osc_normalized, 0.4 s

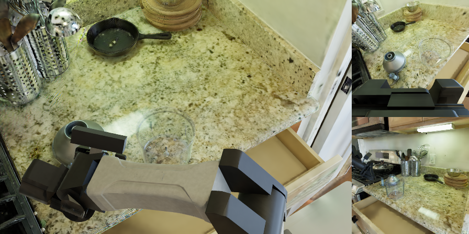R 347 186 109, 64 -43 -64, -63 -76 -12, 42. Camera -77 254 850, 53 -31 -79, -50 -87 0

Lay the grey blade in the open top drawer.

[0.211, 0.186, -0.047, -0.176, 0.008, 0.234, -0.19]
